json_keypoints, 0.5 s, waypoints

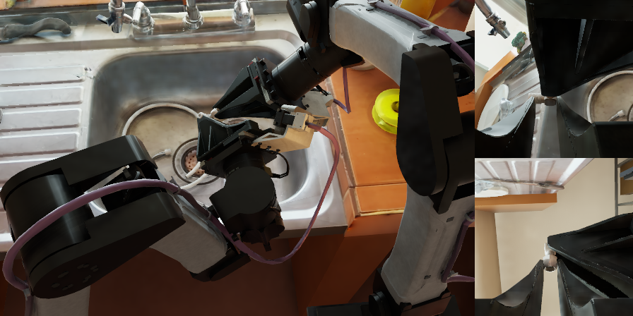R 304 -12 116, -14 73 -67, -99 -15 4, 12. L 289 11 109, 99 16 4, 14 -66 -74, 18. Camera -117 4 701, 50 -4 -87, -8 -100 0
{"right": {"points": [320.8, -99.9, 196.1, 320.0, -10.1, 115.0, 288.4, -14.8, 116.4]}, "left": {"points": [170.7, -8.9, 103.8, 291.7, -2.0, 94.9, 286.3, 23.3, 123.2]}}

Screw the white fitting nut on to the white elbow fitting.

{"right": {"points": [322.9, -105.0, 200.9, 328.7, -13.8, 119.7, 282.3, -21.1, 121.7]}, "left": {"points": [171.4, -9.6, 104.3, 291.2, 2.3, 102.6, 288.5, 15.6, 117.2]}}
